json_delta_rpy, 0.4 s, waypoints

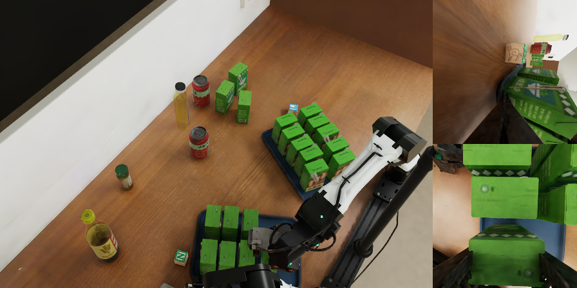R 178 204 85, 35 19 -92, 49 -87 0, 55. L 301 339 19, 46 -76 -46, 23 -40 89, 0. Camera 78 580 1101, 33 -47 -82, -82 -58 0

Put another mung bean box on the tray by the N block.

{"right": {"position": {"x": 7.2, "y": 6.3, "z": -9.6}, "rotation": {"roll": 0.4, "pitch": -1.4, "yaw": -1.0}, "grip": 0.34}, "left": {"position": {"x": -12.1, "y": 0.5, "z": -19.3}, "rotation": {"roll": 3.4, "pitch": 3.8, "yaw": -2.0}}}
